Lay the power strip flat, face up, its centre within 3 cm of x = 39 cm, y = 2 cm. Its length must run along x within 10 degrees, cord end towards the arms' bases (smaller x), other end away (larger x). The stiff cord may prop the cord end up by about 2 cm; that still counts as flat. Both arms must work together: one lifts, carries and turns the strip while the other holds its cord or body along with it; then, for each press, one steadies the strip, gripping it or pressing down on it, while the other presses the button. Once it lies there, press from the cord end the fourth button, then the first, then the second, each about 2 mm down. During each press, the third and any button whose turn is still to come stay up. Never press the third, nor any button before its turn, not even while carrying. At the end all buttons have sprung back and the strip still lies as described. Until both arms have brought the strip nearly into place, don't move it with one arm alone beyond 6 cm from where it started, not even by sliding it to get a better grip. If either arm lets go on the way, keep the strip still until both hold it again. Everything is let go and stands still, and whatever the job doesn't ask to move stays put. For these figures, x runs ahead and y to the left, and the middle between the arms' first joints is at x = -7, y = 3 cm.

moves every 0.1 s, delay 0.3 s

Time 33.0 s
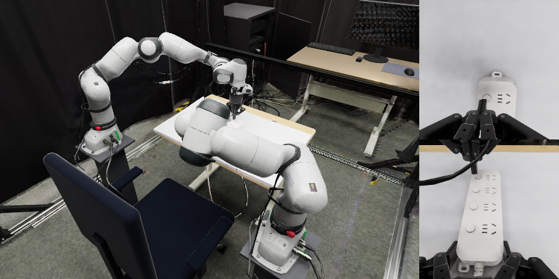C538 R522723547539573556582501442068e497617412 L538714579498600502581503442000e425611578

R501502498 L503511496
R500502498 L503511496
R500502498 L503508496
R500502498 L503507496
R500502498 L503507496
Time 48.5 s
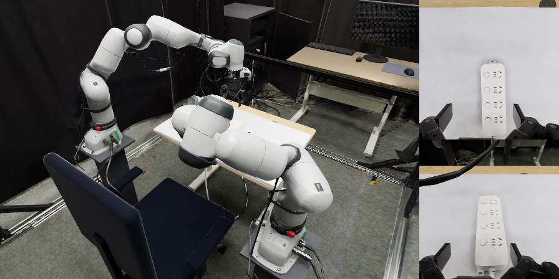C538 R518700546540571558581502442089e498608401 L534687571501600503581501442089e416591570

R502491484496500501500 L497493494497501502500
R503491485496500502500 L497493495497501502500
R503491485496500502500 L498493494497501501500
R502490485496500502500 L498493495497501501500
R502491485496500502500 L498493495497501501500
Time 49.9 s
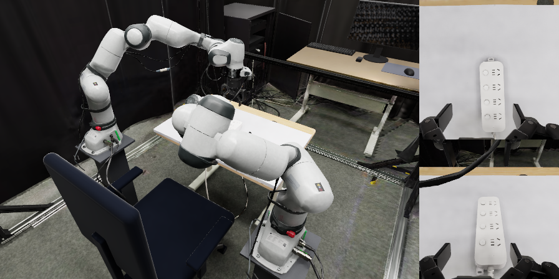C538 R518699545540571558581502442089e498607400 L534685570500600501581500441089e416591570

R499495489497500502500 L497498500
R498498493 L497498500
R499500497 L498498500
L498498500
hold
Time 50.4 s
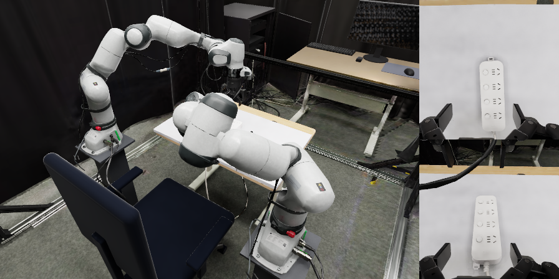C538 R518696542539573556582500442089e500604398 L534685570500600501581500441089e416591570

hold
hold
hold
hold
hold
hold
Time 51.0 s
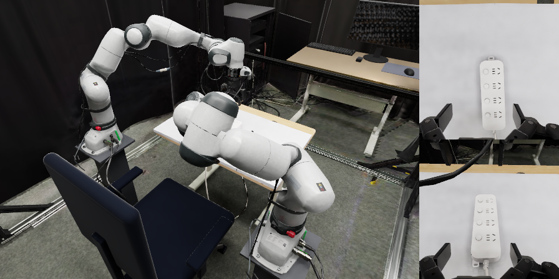C538 R518696541539573556582500442089e500603398 L533685570500600500581500441089e416591570

hold
hold
hold
hold
hold
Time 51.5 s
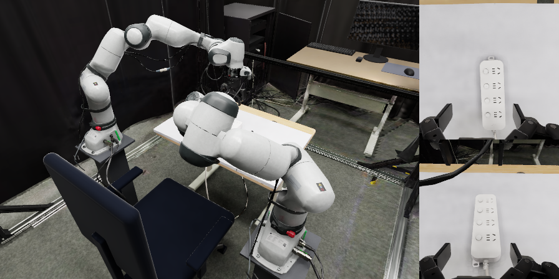C538 R518696541539573556582501442089e500603398 L533685570500600500581500441089e416591571

hold
hold
hold
hold
hold
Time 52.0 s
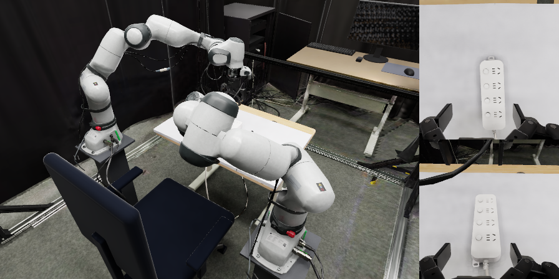C538 R518696541539573556582501442089e500603398 L533685570500600500581500441089e416591570

done
